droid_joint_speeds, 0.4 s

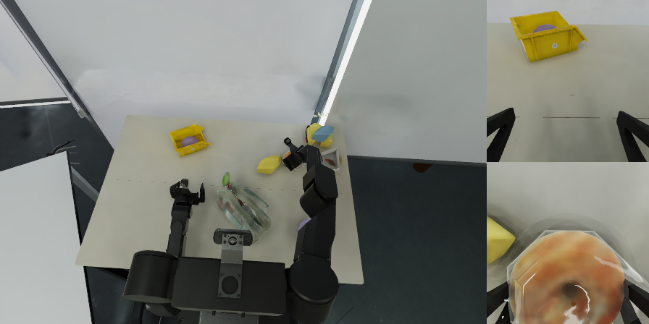R joints -64 13 65 -8 -40 40 33, 652 -242 19, 33 19 -92, 67 -74 9, 85. L joints -4 -4 1 104 5 -1 -33, 445 225 92, 92 -1 -38, -1 -100 0, 99. Camera -92 -28 1243, 50 2 -86, 7 -100 1

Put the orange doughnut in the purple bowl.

[0.01, 0.01, -0.03, -0.03, 0.02, -0.01, 0.02, 0.21, 0.00, 0.00, 0.00, 0.00, 0.00, 0.00, 0.00, 0.01]
